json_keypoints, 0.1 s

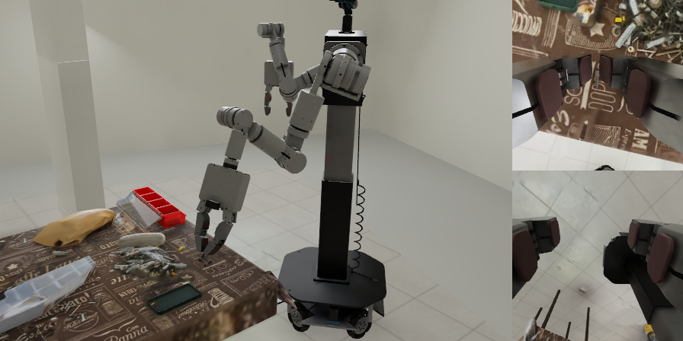R 353 -442 203, 0 2 -100, -100 3 0, 101. L 386 861 54, 20 37 -90, 88 -48 0, 23. Base. Head 53 44. Camera -55 2255 864, 18 -92 -34, -98 -19 0
{"right": {"points": [353.5, -443.7, 322.7, 413.8, -443.3, 202.6, 292.8, -440.0, 202.8]}, "left": {"points": [361.8, 816.1, 162.8, 404.9, 850.8, 54.2, 367.4, 871.3, 54.3]}, "base": [0.0, 0.0, 0.000], "head": [0.930, 0.767]}

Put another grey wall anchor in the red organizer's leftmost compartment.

{"right": {"points": [353.4, -443.6, 322.7, 413.7, -443.4, 202.6, 292.7, -439.9, 202.8]}, "left": {"points": [364.4, 816.8, 159.4, 408.1, 852.0, 51.1, 370.7, 872.5, 51.1]}, "base": [0.0, 0.0, -0.001]}
